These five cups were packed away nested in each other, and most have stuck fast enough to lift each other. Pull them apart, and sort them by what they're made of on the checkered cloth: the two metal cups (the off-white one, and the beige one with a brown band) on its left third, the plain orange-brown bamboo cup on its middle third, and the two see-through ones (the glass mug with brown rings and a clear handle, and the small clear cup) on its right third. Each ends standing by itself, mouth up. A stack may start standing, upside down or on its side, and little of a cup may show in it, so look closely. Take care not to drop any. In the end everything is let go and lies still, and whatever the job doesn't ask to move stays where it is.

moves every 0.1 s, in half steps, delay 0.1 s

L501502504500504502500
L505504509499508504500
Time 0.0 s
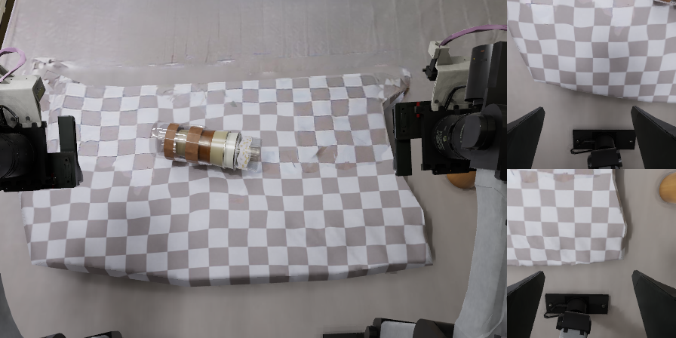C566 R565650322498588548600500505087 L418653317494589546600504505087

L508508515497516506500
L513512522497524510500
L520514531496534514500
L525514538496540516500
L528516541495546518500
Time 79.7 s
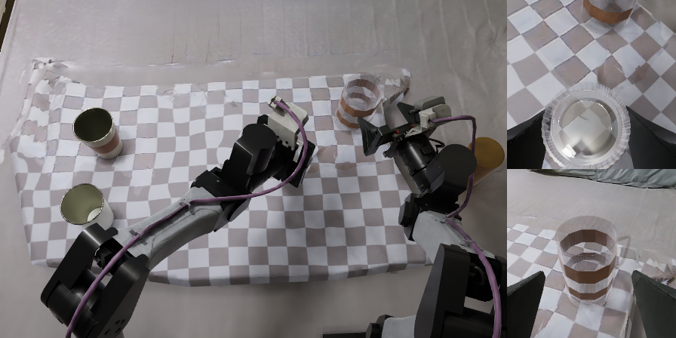C566 R561679362465497594594501535086 L519695349561542568578484440070

L501434522472488443490
L503442521470490445490
L501452520467492447490
L499462520465494448490
L497474520463494450490
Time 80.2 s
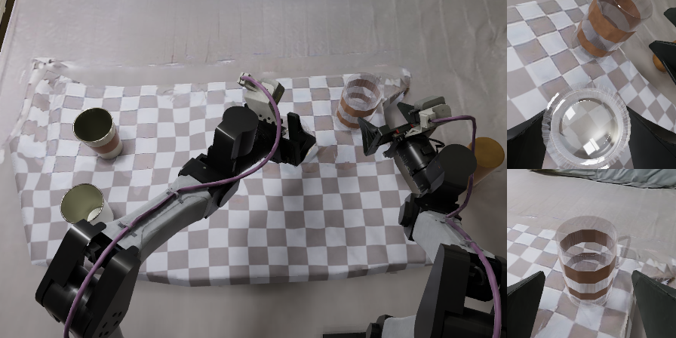C566 R561679362465497594594501535086 L520686353567533566573454449070

L493480519461496450490
L493480519461498450490
L489478519461498452490
L487478518459500451490
L484476516459500451490
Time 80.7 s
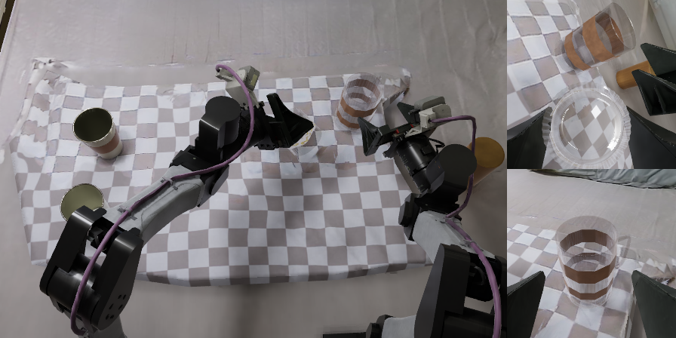C566 R561679362465497594594501535086 L519683357575525562554423465070

L481476517458502453490
L478480515456502453490
L476480515456504455490
R491496493500498502460 L472484514454506455490
R482492483497494504460 L468484513454506455490
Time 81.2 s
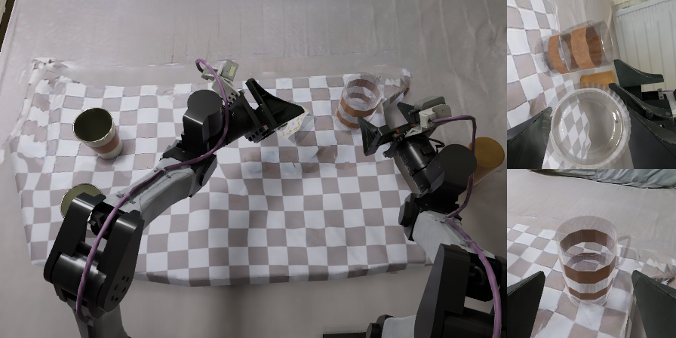C566 R561679362465497594594501535078 L516680360580517557532407483070

R460484472495488509471 L466484511454508457490
R439482461492482513492 L462486509451508459490
R421484460489478517500 L465488507455510463490
R415490461485476520500 L465490507458510468490
R414500463481476519500 L467492505464508472490
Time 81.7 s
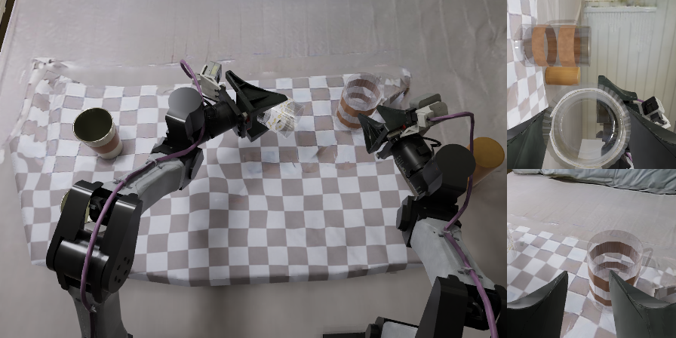C566 R551671357456496590589508544040 L509677363586509550506401508070

R416500469481476519500 L469490506467508475490
R415492473483478518500 L471490506471506478490
R414486477485478518500 L471494506471506480490
R441482487490486513500 L475494506478504485490
R443478492492486513500 L477494507480504487490
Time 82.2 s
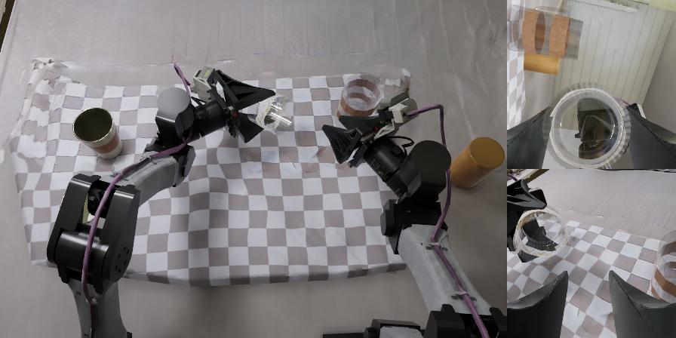C566 R533670352442501582580523556040 L505676364589506545494403524070

R433480490490486513500 L475494506482504487490
R421480488488484514500 L475494508482504487490
R422482493488486514500 L475494508483502489490
R432484498488490512500 L476494509485502490490
R441492501488494510500 L481494507489502492490
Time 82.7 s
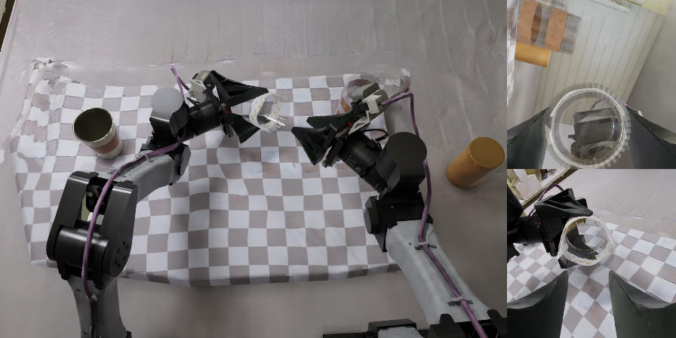C566 R519666350433501574571531564040 L503676364590504543490406531070

R467504507489498506500 L483496508491500495490
R474514512489500504500 L485498508493498495490
R475520517490502503500 L487498508494498497490
R469522518490500503500 L487498508
R475522517492500501500 L487500508
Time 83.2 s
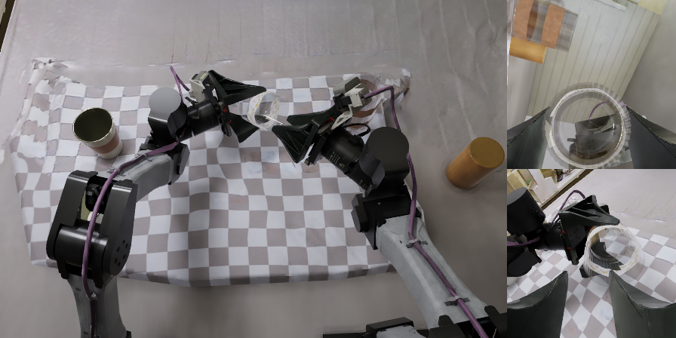C566 R511664349430500571566536566040 L502675364591503542488407534070

R481522517492502501500 L487500508
R483522518494502501500 L487500508
R483522518494502501500 L487500508
R483522520494502499500 L487500508
R485520518 L487500508
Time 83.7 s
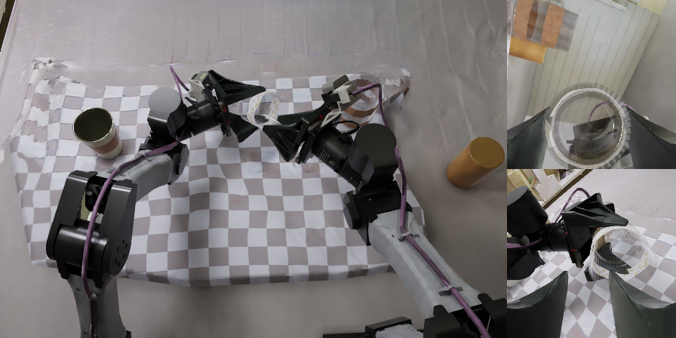C566 R507665350429502570565538566040 L501675365591503542487407534070

R489516517 L491498505
R496518514 L498500502
R496518514 L500498500
R496518514
R496518512
R496518512
R496518512
R496518512
R496518512
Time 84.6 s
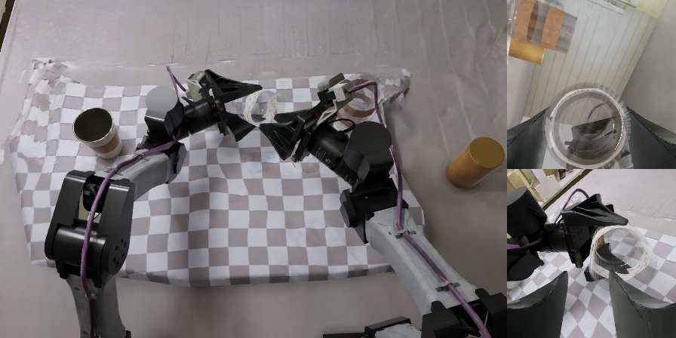C566 R506665351429502570566538565040 L500675365590503542487407536070

R499516510
R499508506
hold
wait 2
R489502506
R480504511
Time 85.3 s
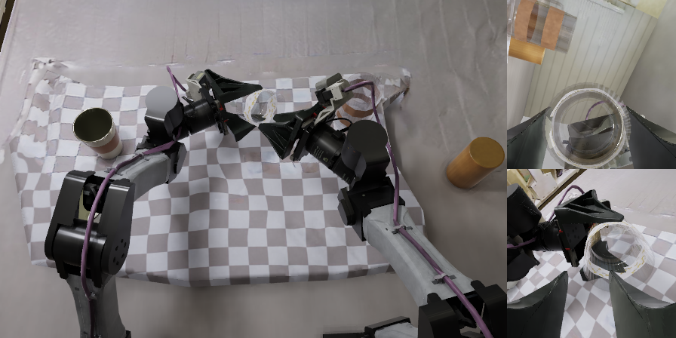C566 R505667352429503571566538564040 L500675365590503542487408536070

R482504510
R486506510
R488504512
R486504514
R491506509
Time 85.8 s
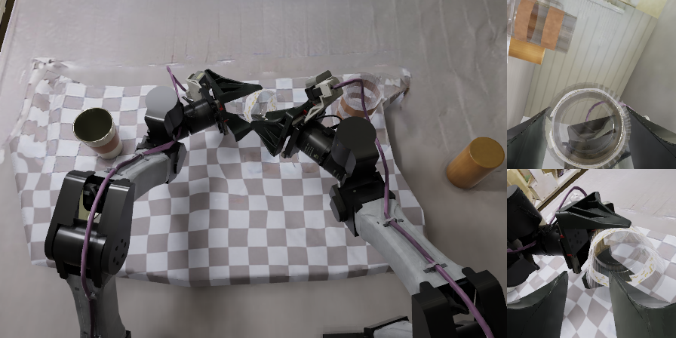C566 R502668354429503570566538565040 L500675365590503542487408536070

R493504509
R491504509
R488506510
R491506509
R497504506
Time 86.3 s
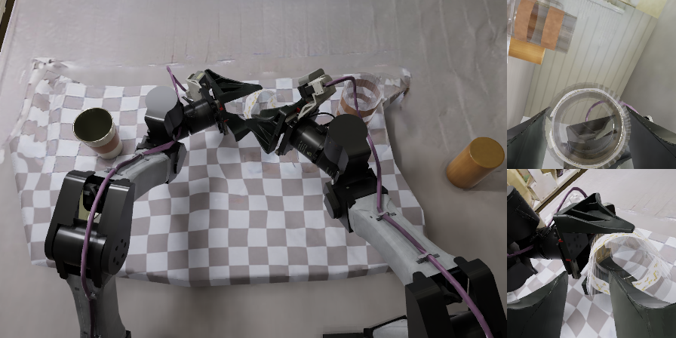C566 R499670356429503571566538565040 L500675365590503542487408536070

hold
R502500502500502500460
R500500502500502500460
R500500502500502500483
R500502500498500500495
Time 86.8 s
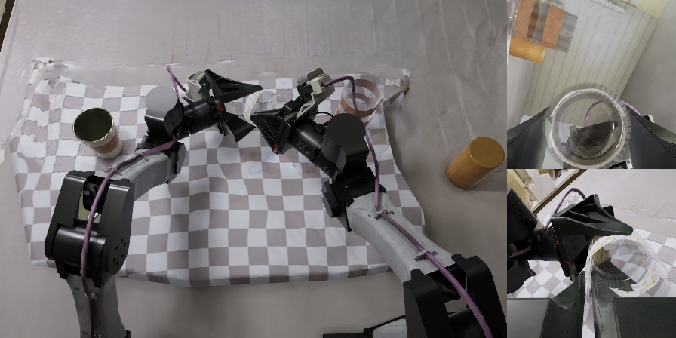C566 R499669356430503571567538564006 L500675365591504542487408536070

R500502500498500500495
R500500500498500500495
hold
hold
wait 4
L500500500502500500519
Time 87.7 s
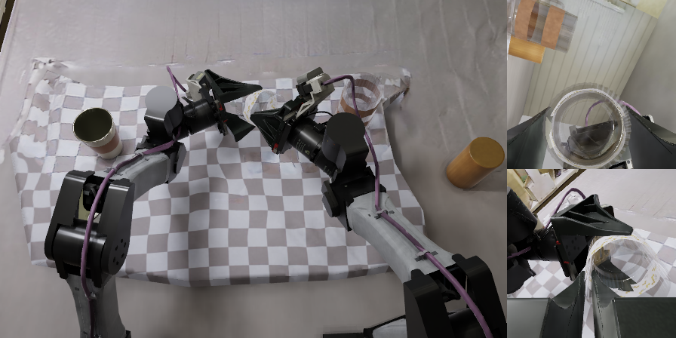C566 R499669356430504571567538564006 L500675365591504542487408537070

L500500500502500500519
L500500500502500500516
hold
L491502491
L483500481
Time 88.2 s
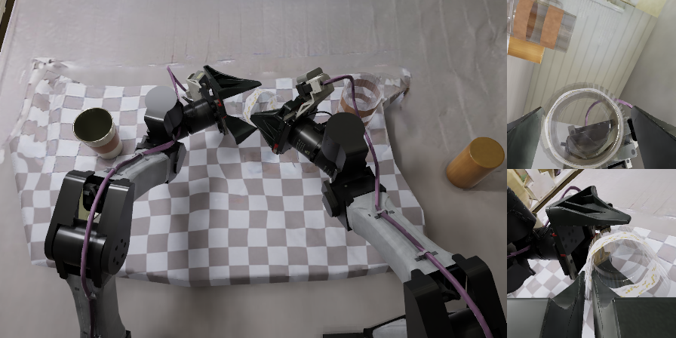C566 R499670356430504571567539563006 L500675365591503542487408536087

L467498463
L454496445
L449488434
L453482433
L464488440
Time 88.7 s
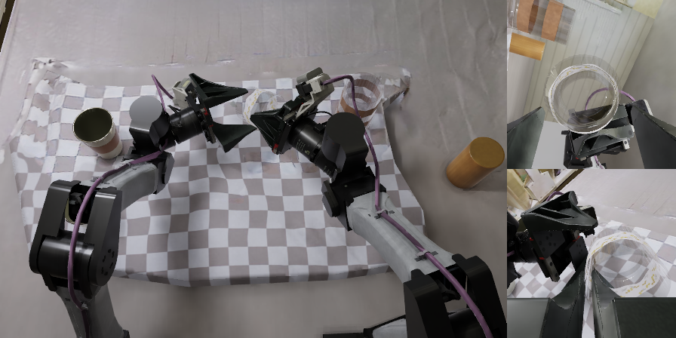C566 R499670356430504571567539563006 L492673359590502545485407534087

L474496446
R504498501500502498495 L484502459
R510498501498502498495 L492506471
R519500505493506493495 L495506477
R527498506488508488495 L495506479
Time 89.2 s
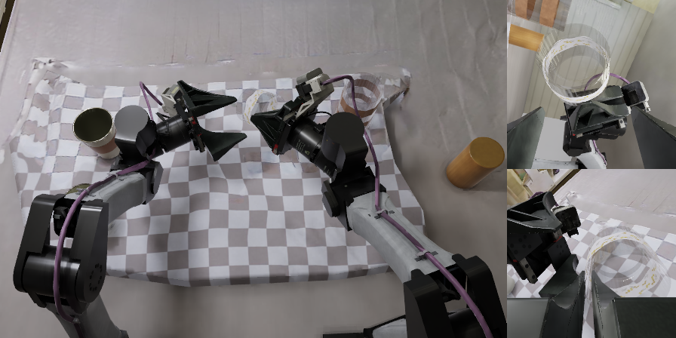C566 R499671356430507571567540562006 L489671355590502544486407534087

R533496511484512484495 L495506479
R540490518485516480495 L497506479
R543490521485518478495 L497506479
R543494521484516473495 L497506481
R544502517482516471495 L497506481
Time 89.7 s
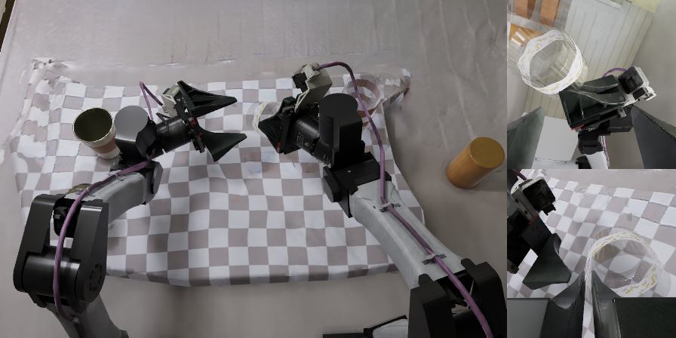C566 R504678356439536571578543546006 L489671355590502544486407534087

R542510516480514469495 L497506481
R543524512477512466495 L497506481
R541538508475510464495 L497506481
R540538502475508462495 L496502483
R539536496475506462495 L497500490
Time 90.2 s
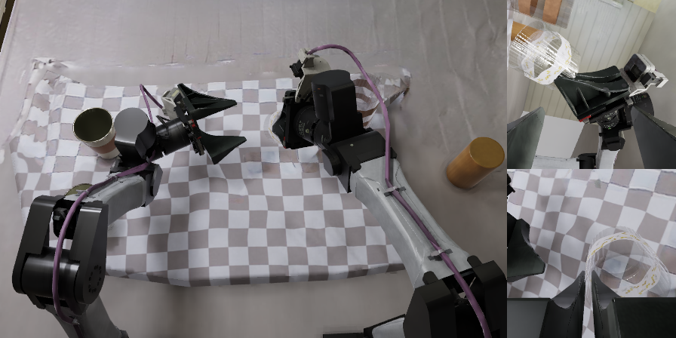C566 R511682355455562564589534530006 L489672353590503543486408536087

R540532490476504460495 L499500494
R540532486476502460495 L499502496
R537532479476498460495
R540534476474496460495
R538534473475494462495
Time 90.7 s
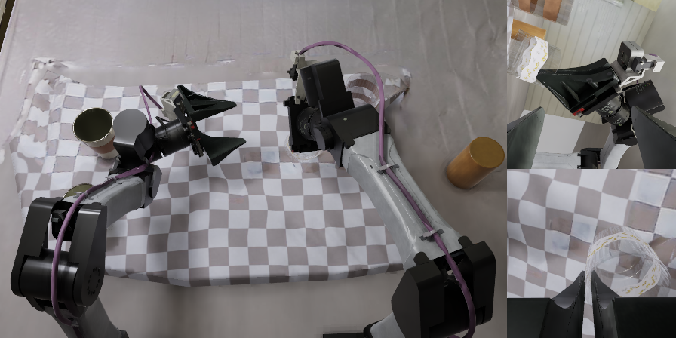C566 R518686350473582550596518522006 L489672352590503543486407535087

R538534475477494464495
R534540475480494469495
R531544478482494473495
R525552483487494480495
R518558488490494486495
